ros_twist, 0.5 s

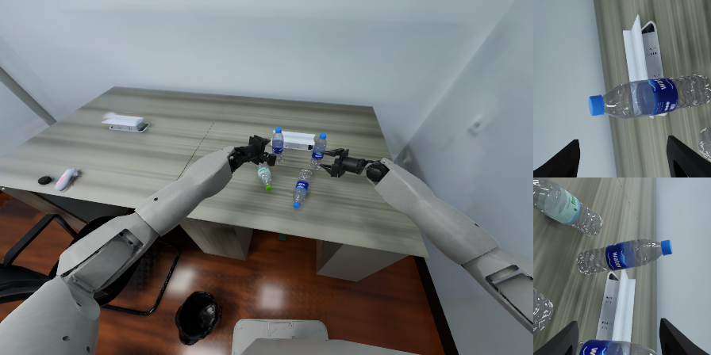R 710 -165 223, 57 76 -31, 43 4 90, 55. L 768 73 240, 72 -59 -37, -32 19 -93, 59. Base. Camera 157 62 766, 64 2 -77, 2 -100 -1

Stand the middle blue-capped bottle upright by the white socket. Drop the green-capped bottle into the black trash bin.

right_twist: {linear: {x: -0.057, y: 0.022, z: -0.051}, angular: {x: 0.46, y: 0.55, z: -0.22}}
right_gripper: {position: 0.056}
left_twist: {linear: {x: -0.060, y: 0.022, z: -0.047}, angular: {x: -0.56, y: 0.39, z: 0.26}}
left_gripper: {position: 0.060}
cmd_vel: {linear: {x: 0.000, y: 0.000}, angular: {z: 0.000}}
